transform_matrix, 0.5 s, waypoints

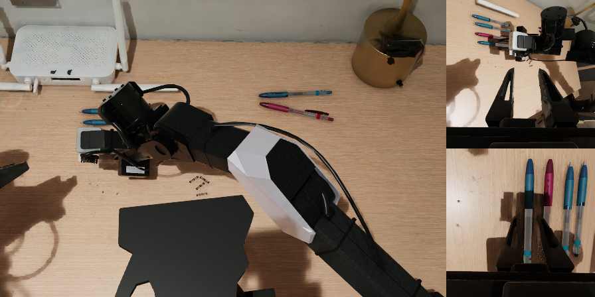R 411 120 19, 32 47 -82, 94 -12 31, 19. L 299 234 216, 60 -65 -47, -26 -71 65, 30. Camera -11 7 851, 44 -8 -90, -13 -99 3
right matrix: -0.048 0.945 0.324 0.411 0.877 -0.115 0.466 0.120 0.478 0.307 -0.823 0.019; gripper: 0.019
left matrix: 0.758 -0.259 0.598 0.299 0.267 -0.714 -0.648 0.234 0.595 0.651 -0.472 0.216; gripper: 0.030

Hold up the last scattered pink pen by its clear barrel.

right matrix: -0.043 0.943 0.331 0.413 0.868 -0.129 0.480 0.104 0.495 0.308 -0.813 0.053; gripper: 0.055
left matrix: 0.758 -0.257 0.599 0.299 0.270 -0.713 -0.647 0.234 0.594 0.653 -0.471 0.217
